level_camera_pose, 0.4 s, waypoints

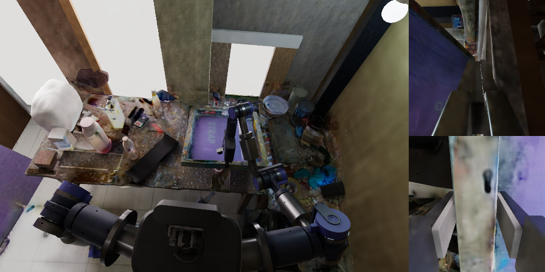R 138 1132 545, -2 93 -36, 5 36 93, 31. L 75 1354 459, 72 2 69, -3 100 1, 0. Camera 1371, 2 85 53, 100 -2 0
R535783386498593464505536593031 L519839365572502569497600501000

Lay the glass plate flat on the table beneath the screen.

R535783386498593464505536593010 L507821359570519568485598487000
